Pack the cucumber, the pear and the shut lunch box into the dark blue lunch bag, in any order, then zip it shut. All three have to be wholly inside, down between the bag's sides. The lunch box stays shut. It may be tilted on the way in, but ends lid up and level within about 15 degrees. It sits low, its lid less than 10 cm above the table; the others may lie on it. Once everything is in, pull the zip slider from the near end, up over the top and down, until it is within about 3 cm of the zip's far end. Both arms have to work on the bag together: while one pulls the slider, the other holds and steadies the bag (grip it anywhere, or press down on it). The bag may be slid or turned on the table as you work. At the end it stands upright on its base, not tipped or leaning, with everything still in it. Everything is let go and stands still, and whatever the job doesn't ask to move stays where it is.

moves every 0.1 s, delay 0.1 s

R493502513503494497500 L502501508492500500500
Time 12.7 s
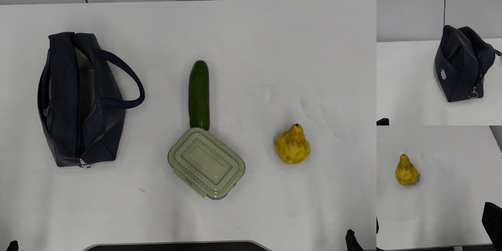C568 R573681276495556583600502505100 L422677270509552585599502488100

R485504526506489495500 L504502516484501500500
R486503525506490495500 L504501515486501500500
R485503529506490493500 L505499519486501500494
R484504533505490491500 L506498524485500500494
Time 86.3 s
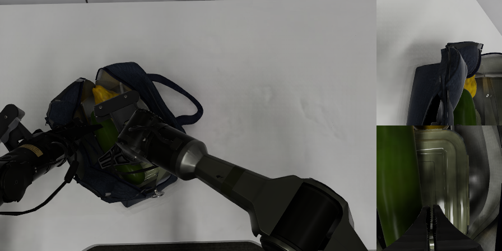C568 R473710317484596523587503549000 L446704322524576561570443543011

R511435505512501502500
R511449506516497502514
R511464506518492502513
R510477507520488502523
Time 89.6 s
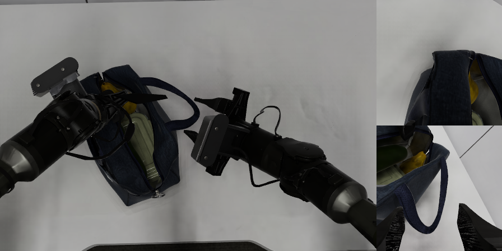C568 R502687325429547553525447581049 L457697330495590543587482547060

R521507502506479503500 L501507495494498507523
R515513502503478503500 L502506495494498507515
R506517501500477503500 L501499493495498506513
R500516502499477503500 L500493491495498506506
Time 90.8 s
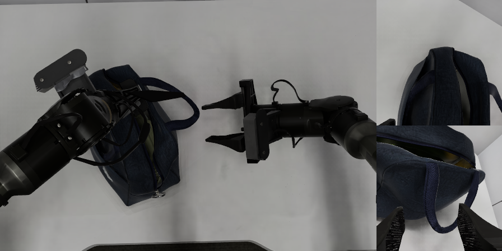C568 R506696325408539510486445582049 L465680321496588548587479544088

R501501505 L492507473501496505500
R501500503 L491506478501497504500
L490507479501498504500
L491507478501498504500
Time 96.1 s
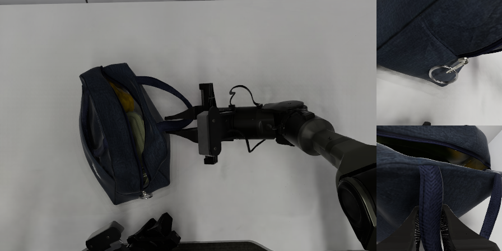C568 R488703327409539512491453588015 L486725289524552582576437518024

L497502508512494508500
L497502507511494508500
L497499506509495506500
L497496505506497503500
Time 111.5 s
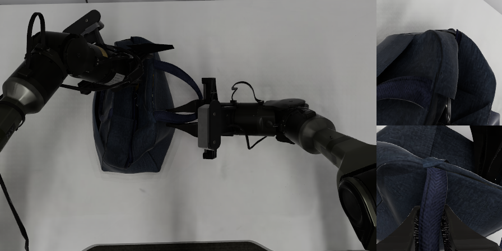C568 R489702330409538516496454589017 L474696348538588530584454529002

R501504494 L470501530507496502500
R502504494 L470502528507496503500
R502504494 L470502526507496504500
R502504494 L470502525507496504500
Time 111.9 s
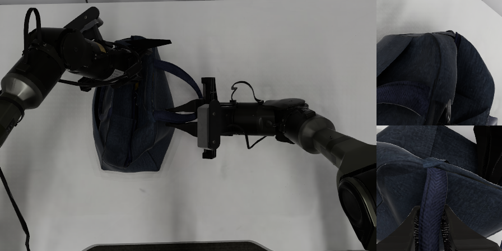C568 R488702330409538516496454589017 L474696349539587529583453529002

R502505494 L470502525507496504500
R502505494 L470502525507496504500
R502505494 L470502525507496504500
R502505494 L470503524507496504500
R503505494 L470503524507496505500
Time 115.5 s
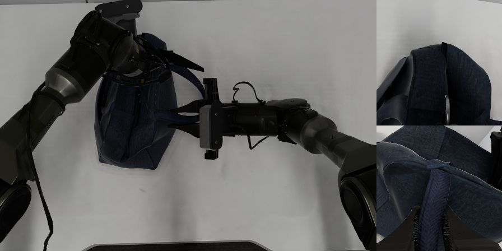C568 R489702330409538515496455589017 L477697353515593533599484502002

R498501497 L492500516503499501499
R497501496502498500500 L491500515503498501499
R497501496502498500500 L490499514503498501499
R497501496502498500500 L490499513503497501499
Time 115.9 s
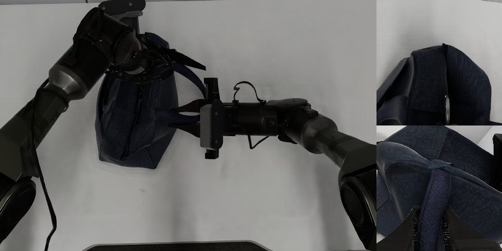C568 R490702330409538515496455589018 L478697354515594532599484501002

R497501496502498500500 L490499513504497501499
R497501496502498500500 L490499513504497501499
R497501496502498500500 L490499513504497501499
R497501496502498500500 L490499513503497501499
R497501496 L490499513503497501499
R497501496 L490499513504497501499
R497501496 L490500512504497501499
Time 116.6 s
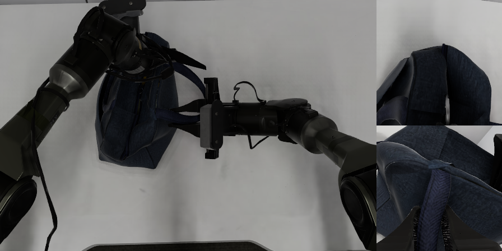C568 R490702330409538516496454589018 L478697354515594532599484501002

R497501496 L490500512504497501499
R497501496 L490500512504497501499
R497501496 L491503507504501502499
R497501496 L492506501505504504499
R497501496 L493508496505507505499
R497501496 L494510490504510506499
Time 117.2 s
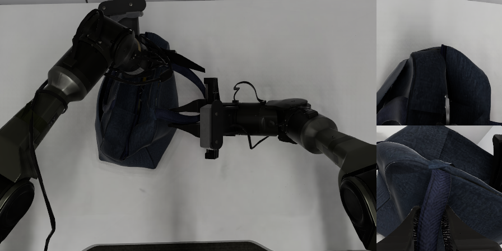C568 R489702330409538515496454589018 L477697354515592535599485497002

R498501497 L494510486502508506499
R499502497 L494511482500505505499
R500503499 L495512483498503505499
R501503500 L496511481496502505499
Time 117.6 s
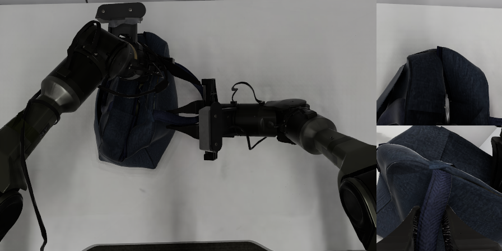C568 R489701328408537514494452588018 L477695353516590541599487490002

R501504501 L496509478495502505499
R501504502 L496506478494502505499
R502504503 L496503479494501505499
R503505504498502499500 L497505481494501505499
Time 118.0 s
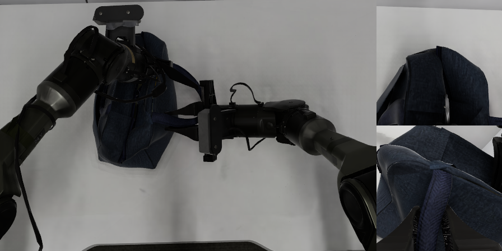C568 R488701327408536513493451587018 L476694351516590542599487490002

R503505504498502499500 L497506481494501504499
R503505504497503499500 L497506482494502504499
R503504504497503499500 L498506482494502504499
R503504504497503499500 L498507483494502504499
R503504504498503499500 L498507483494502504499
R503503505498502499500 L498506484494501504499
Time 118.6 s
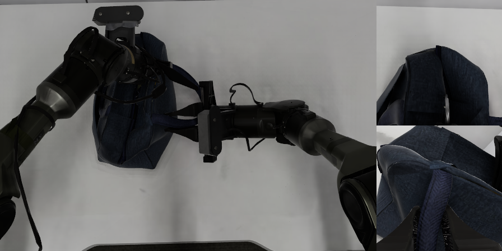C568 R488701326408537512491451587018 L476694350515590541599488490002

R503503506499503499500 L498506485495501504499
R504502507499503499500 L499506488495501503499
R504501508500503499500 L499508492496500502499
R504500508501503499500 L499508494496499501499
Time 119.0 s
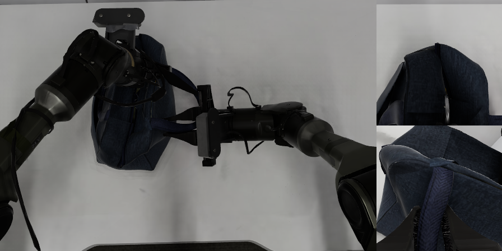C568 R487702325408537510491454588017 L475693349514591540599490488002

R504499508501503500500 L499508495496499501499
R503499508502503500500 L500508496497499501499
R503499508 L500507497
R503499507 L500506497
R503499506 L500506497
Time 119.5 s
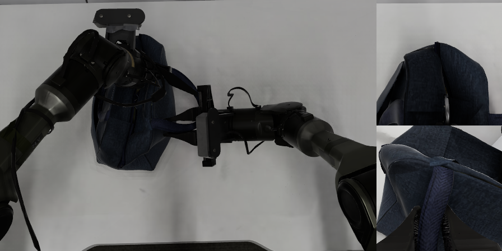C568 R487703325408538510491454588017 L475693348514591539599490489002

R503499505 L500505498
R502498504 L500504499
R501498503 L500503499
R500497502
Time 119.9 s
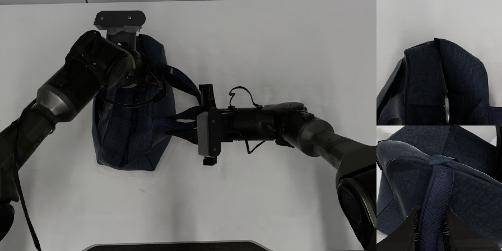C568 R488703326408538512492454588017 L475694348513591538599490489002

R500497501
R499497500
R499496499
R499496499
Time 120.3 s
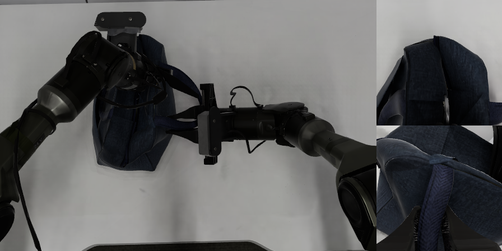C568 R488703327409539513492453588017 L475695347513592538599490489002

R499497499
R499497499
R499497499
R499497499
R499497499
R499497499 L500499502
R499498500
R499498500
R499498500
R499498500 L500499501500500499507
R499498500
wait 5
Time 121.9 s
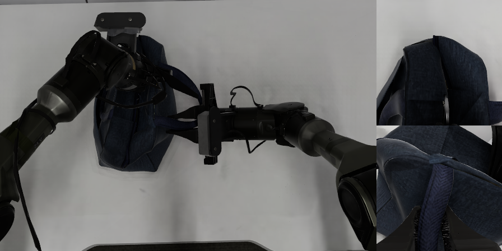C568 R489703327409539513492453588017 L475695347513592537599490489002

hold
hold
L499499500500500500508
hold
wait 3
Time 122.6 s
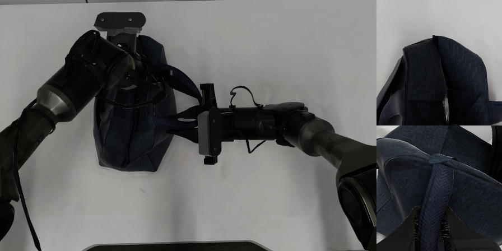C568 R489703327409539513492453588017 L475695347514592537599490489002

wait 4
L501499501497494496490
L501499500494488492498
L503498500492483489499
L504499500491480487499
L505498502491479486499
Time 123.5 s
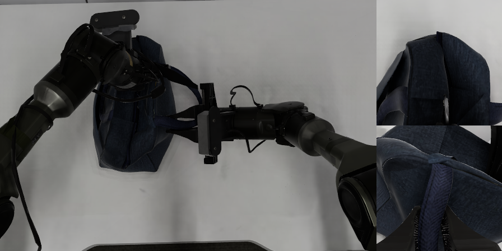C568 R489703327409539513492453588016 L475695346516593532598482502002

L504498502491479486499
L505498502491479485499
L505498502491479485499
L505498502490479486499
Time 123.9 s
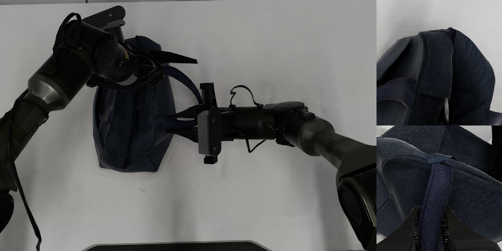C568 R489703327409539513492453588016 L477694347525593527591468526002

L504498502490479486499
L504498502490479486499
L504499502490478486499
L505499502490478486499
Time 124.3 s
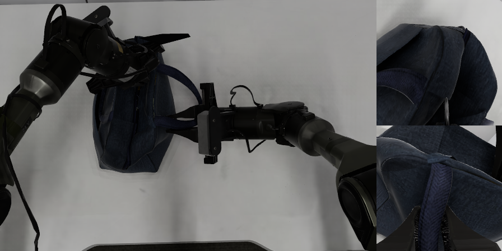C568 R489703327409539513492453588016 L477693347531592524580461545002

L505499502490479486499
L505499503490479486499
L505500503489479486499
L504500503489478486499
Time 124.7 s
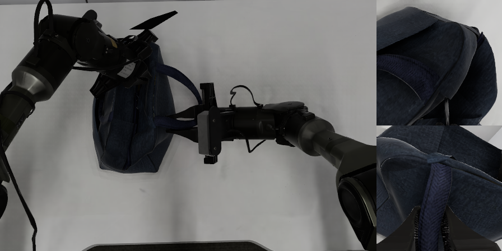C568 R489703327409539513492453588016 L478692347539589522563456564002

L504500503489478486499
L504500504489478486499
L504500504490479486499
L504500508493484490499
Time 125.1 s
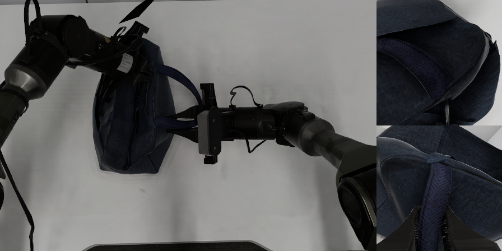C568 R489704327409539513493454588016 L479692349548585522540457581002

L503500512497489494499
L503501516500492496499
L503501520501494497499
L503501517501495498499
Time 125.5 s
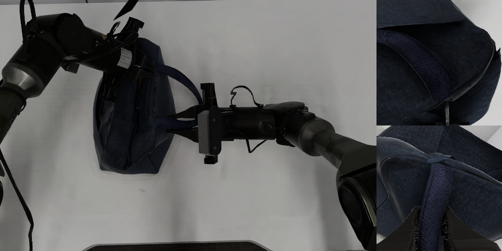C568 R489704327409539513493454588016 L480692351549584523535457583002

L502500517502495498499
L502500516502495498499
L501500517502495498499
L501500518502495498499
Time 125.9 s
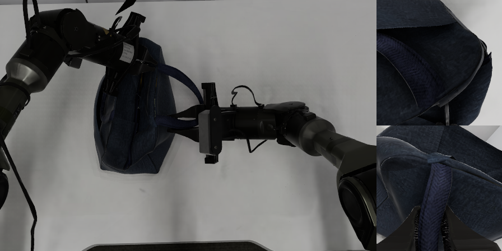C568 R489704328409539513493454589016 L480692354549584524533456584002

L502500518502495498499
L502500517502495498499
L501500515502495498499
L501500512502495498499
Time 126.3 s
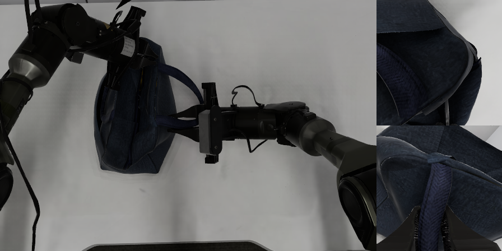C568 R489704328409539513493454588016 L481692357549583525532455584002

L501500510502496498499
L501500510502496498499
L501500510502496498499
L501500510502496499499
L501500508502496499499
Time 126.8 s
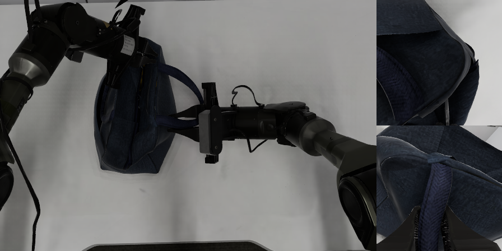C568 R489704328409539514493454588016 L480692358550583527530455584002

L501500506501497499499
L500500504
hold
hold
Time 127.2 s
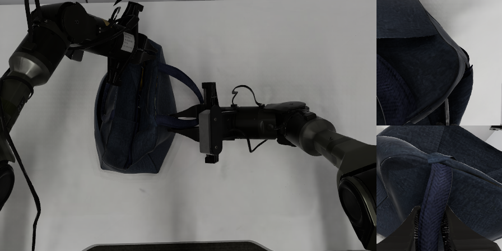C568 R489704328409539514493453588016 L480692359549582529527454584002

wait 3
R499499498500497500500 L497500501503502500499
R499500498500494500500 L493500503506503500499
R499499498499492500500 L490500504508504501499
R499499497500491500500 L489498504509504501499
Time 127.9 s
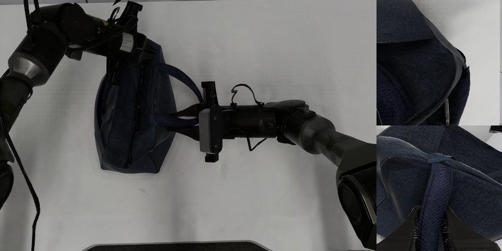C568 R489704328409539511491454588016 L479692360550581531529450582002

R499499495500491500500 L488497503509504501499
R498499494499491500500 L488497503509504500499
R498499494499491500500 L487497503509504500499
R498500494498491500500 L487497503509504501499
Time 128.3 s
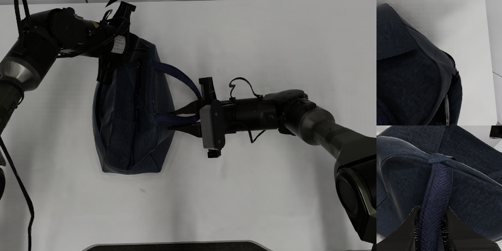C568 R489703329408539504483452586016 L475693362550578537533443575002

R498500493498491500500 L487497502508504501499
R498500493498492500500 L489496501507504501499
R498501493498493500500 L490496501506503501499
R499501493497493500500 L490496501507503501499
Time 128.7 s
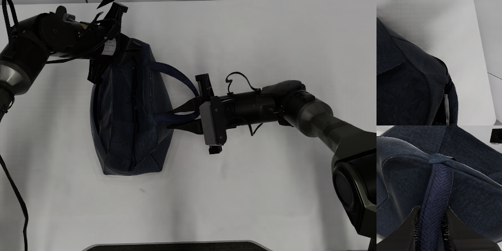C568 R488703329408539498478452585016 L472692362551576540536439570002

R499502492497493500500 L489497503507503501499
R499502492497493500500 L488497504508503502499
R500503492497494500500 L489498505507502502499
R500503491497495500500 L490498505506501502499
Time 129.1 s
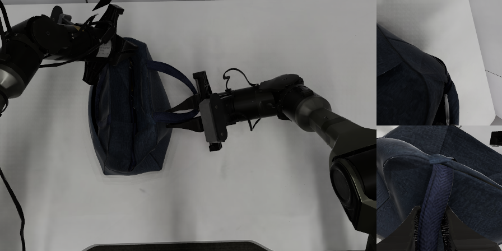C568 R488703329408538495475451584016 L471692362552575541538437567002

R501504492497496500500 L492498505505500502499
R501504492497497500500 L492498505504500502499
R501504492497497499500 L492498505504500502499
R501503492497498499500 L492498505504500502499
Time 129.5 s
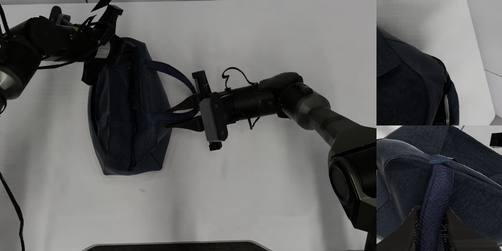C568 R488702329408538493474452584017 L471692361552575541539436566002

R501503493498498499500 L492499505504500501499
R501504495 L493499505
R501504495 L495499504
R500504496 L496500504
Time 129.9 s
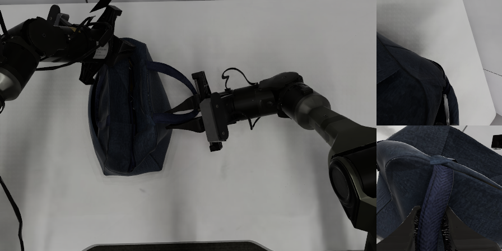C568 R488702328408537492474452584017 L470692362552574542541435564002

R500503496 L496500504
R500503496 L496499504
R500504496 L497499503
R501504496 L497499503
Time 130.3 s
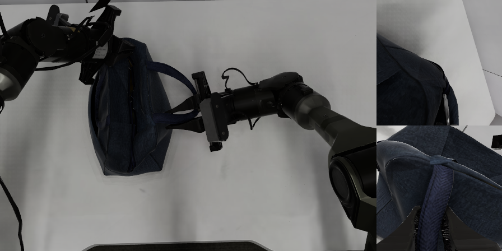C568 R488702328408537492474453584017 L469692362552574543540434564002

R501504496 L497500503
R501503497 L498500503
R501503497 L498499502
R501504496 L499499502
R500504497 L499500502
R501504497
R501504497
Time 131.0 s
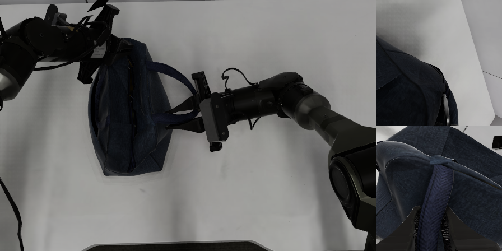C568 R488702328408537492474453584017 L469692362552574543540434564003

R501504497
R501504497
R501504497 L500500502503505502499
R501504497 L500500503506512504499
R501504497 L500500504508517505499
R501504497 L501500504509519505499
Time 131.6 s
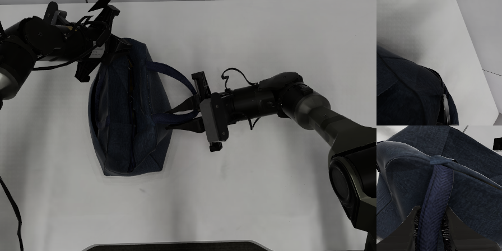C568 R488702328408537492473453584017 L467692363552574543548433556003

R501504498 L504499502509520504499
R501504498 L504499503511522504499
R502505498 L503499505514524505499
R502506500 L501500506517525506498
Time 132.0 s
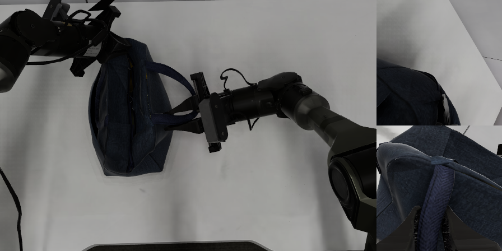C568 R487701327407536490473454584017 L469692363560571536557430543003

R503506501 L499502511516521507498
R504507502 L497503514515516507498
R504507502 L495503516512511506498
R503506501503500499500 L492503517510506504498
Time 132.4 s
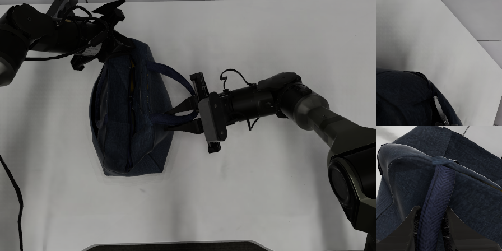C568 R487702327407537491474456586017 L470693363564570531563429530003

R503506500503499499500 L491502519509504504498
R503505500503499499500 L489502521509503504498
R502505499504499499500 L488501522509502504498
R502505499504498499500 L487500520509501505498
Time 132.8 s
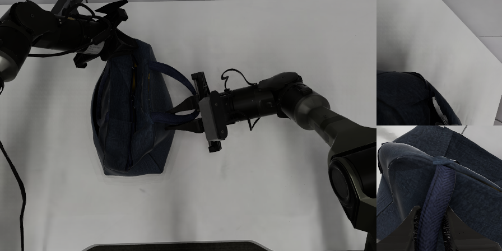C568 R487702328408537492475457587017 L471694364566570529563428529003

R501504498504498499500 L486498519510500505498
R501504497504498499500 L485497519510500505498
R501504497504498500500 L485497518510500505498
R501504497504498500500 L486497518510500504498
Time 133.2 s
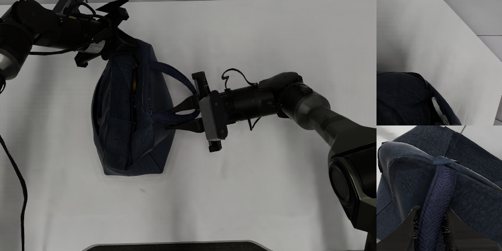C568 R487702328408537492475457587017 L471694365565570528563429529003

R501504497504497499500 L486497518510500504498
R501504497504497499500 L486497518511500504498
R501504497504498499500 L486497518511500505498
R501504497504498499500 L485498518510500505498
R501504497504498500500 L485498518510500505498
R501504497504498499500 L486497518510500504498
R501504497504497499500 L486497518510500504498
R501504497504498499500 L486497518510500504498
R501504497504498499500 L500500500500500500498
R501504497504498499500
R501504497504498499500
R501504497504498499500
